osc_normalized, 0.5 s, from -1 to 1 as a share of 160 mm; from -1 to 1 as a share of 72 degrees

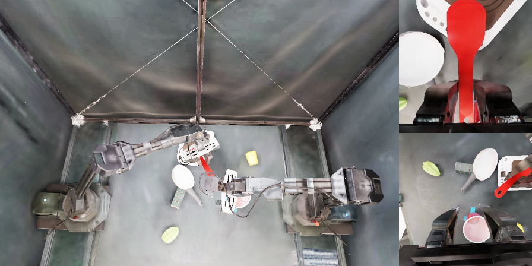R 29 -76 175, 6 43 -90, 99 -16 -1, 46. L 171 -27 120, -21 -15 -97, 45 -89 4, 17. Camera -208 12 1233, 43 -2 -90, 2 -100 2

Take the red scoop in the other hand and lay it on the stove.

[0.246, 0.174, -0.385, 0.017, 0.476, -0.293, -0.38, 0.466, 0.107, -0.292, 0.096, -0.142, 0.017, 1.00]
